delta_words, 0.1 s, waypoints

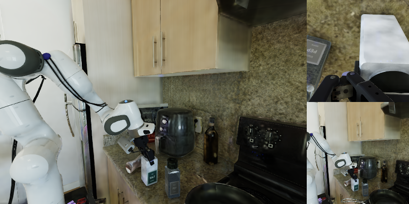R -32 411 705, 28 95 15, -50 1 87, 69. Camera 530, 0 14 99, 100 2 0

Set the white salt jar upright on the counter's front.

R right 14 up 3 away 12 tipaway 1 tipright 1 close 40
